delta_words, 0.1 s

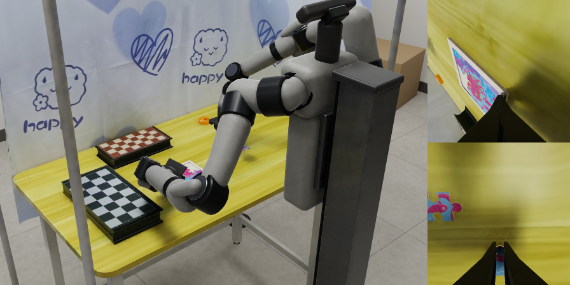R 39 934 1675, -2 100 -1, -78 -2 -62, 7. L -107 956 1452, 29 66 70, -47 73 -50, 0. Camera 969, 0 49 87, 100 0 0

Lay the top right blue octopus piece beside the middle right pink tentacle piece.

R right 36 down 9 away 40 ccw 1 close 7 L right 7 down 20 near 12 tipnear 3
